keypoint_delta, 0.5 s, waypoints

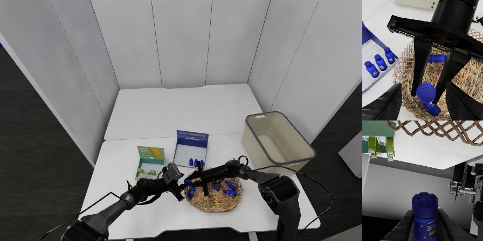R 13 831 390, -92 38 -10, 18 18 -97, 22. L -8 793 381, 70 58 42, 49 4 -87, 47. Camera 994, -2 72 69, 100 3 0

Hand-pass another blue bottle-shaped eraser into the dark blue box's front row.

R500500500504504478496496521 L502504501504499492501501501
